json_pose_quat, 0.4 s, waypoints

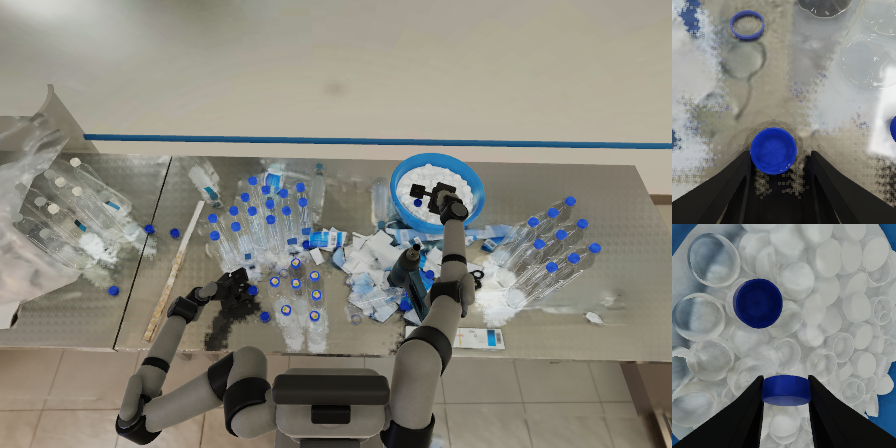R 673 -352 106, 49 4 -87, 84 -28 46, 28. L 371 267 15, 25 -68 -69, -93 -36 1, 39. Camera -90 3 1229, 51 -1 -86, 1 -100 2
{"right": {"position": [0.673, -0.352, 0.106], "rotation": [0.135, 0.770, 0.585, 0.216], "gripper": 0.028}, "left": {"position": [0.371, 0.267, 0.015], "rotation": [0.228, 0.759, -0.519, 0.320], "gripper": 0.039}}

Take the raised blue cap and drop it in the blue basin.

{"right": {"position": [0.675, -0.347, 0.102], "rotation": [0.131, 0.769, 0.587, 0.214], "gripper": 0.040}, "left": {"position": [0.379, 0.260, 0.015], "rotation": [0.219, 0.761, -0.518, 0.323], "gripper": 0.019}}
